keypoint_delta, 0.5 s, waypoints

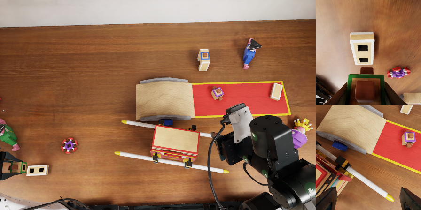R 182 588 154, -28 75 60, 91 0 42, 65. L -427 714 72, 49 87 5, -5 -3 100, 31. Camera 793, 0 93 36, 100 0 0

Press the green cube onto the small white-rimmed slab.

R500500500496500498504500502 L505515502509499458505496520
